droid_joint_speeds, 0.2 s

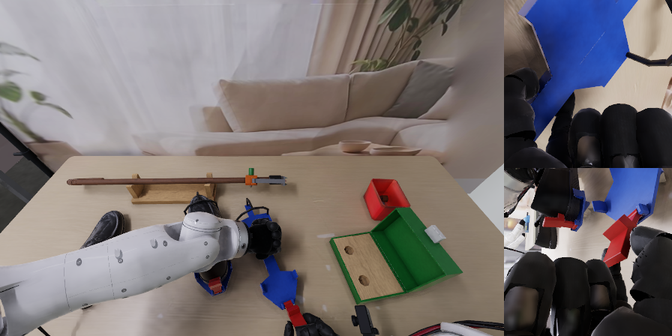R joints -88 -17 30 -118 -157 11 -28, 237 -102 74, 66 26 -71, 36 -93 -1, 22, tips -9 -134 200, 9 -162 200, -4 -124 119, -5 -129 104, 21 -117 96. L joints 43 -61 -4 -84 95 -17 -1, 429 -36 32, 15 7 -99, 35 -93 -1, 28, tips -18 138 204, 4 168 192, -4 128 108, 4 136 94, 15 128 80. Camera 161 -10 622, 70 1 -72, 0 -100 -1

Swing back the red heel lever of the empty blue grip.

[-0.05, -0.02, -0.03, 0.06, -0.12, 0.14, 0.09, 1.00, 0.000, 0.000, 0.000, 0.000, 0.000, 0.000, 0.000, 0.000, 0.000, 0.000, 0.000, 0.000, 0.000, 0.000, 0.000, 0.00, 0.00, 0.00, -0.01, 0.00, 0.00, -0.01, 1.00, 0.000, 0.000, 0.000, 0.000, 0.000, 0.000, 0.000, 0.000, 0.000, 0.000, 0.000, 0.000, 0.000, 0.000, 0.000]
